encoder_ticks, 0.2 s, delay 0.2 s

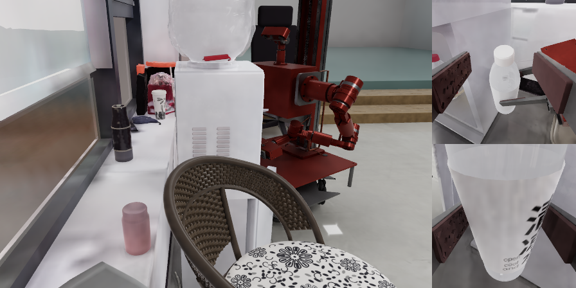R joints -26 105 -65 -65 -69 44 149, 368 57 248, 18 92 -34, 96 -8 27, 61. L joints -39 -105 165 -112 -62 -52 116, 272 70 375, 98 -7 -21, -8 -100 -1, 58. Camera 1178 1181 969, -53 -78 -34, -83 56 0
1748,3242,1304,1309,1265,2550,3746,61,1599,851,3926,770,1344,1454,3365,58

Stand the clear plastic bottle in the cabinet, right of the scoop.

1753,3242,1301,1312,1253,2549,3766,42,1554,780,3862,792,1261,1488,3415,58
